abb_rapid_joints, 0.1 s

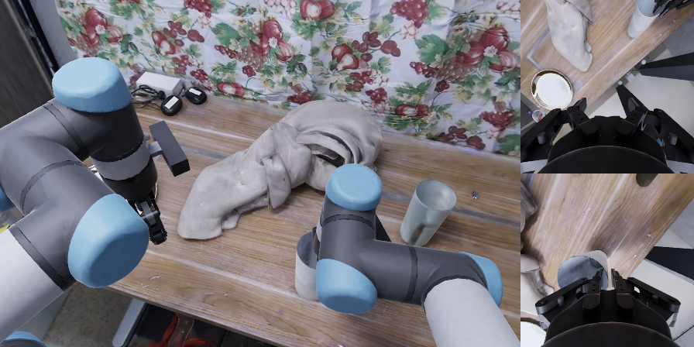R joints -173 -94 123 -122 -89 63, 406 -64 152, 4 3 -100, -84 -55 -4, 17. L joints -205 -118 116 -90 -89 18, 331 245 312, 4 -1 -100, -68 -73 -2, 85. Camera 24 -45 873, 62 19 -76, 29 -96 0
T_ROB_R: MoveAbsJ [-173.4,-93.6,123.2,-121.8,-88.8,63.3], vmax, fine, tool0;
T_ROB_R: g_MoveTo 16.9;
T_ROB_L: MoveAbsJ [-204.9,-117.7,115.8,-90.0,-89.4,18.0], vmax, fine, tool0;
T_ROB_L: g_MoveTo 84.9;

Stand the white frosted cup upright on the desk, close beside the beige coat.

T_ROB_R: MoveAbsJ [-173.4,-94.5,122.2,-119.9,-88.8,63.3], vmax, fine, tool0;
T_ROB_R: g_MoveTo 41.5;
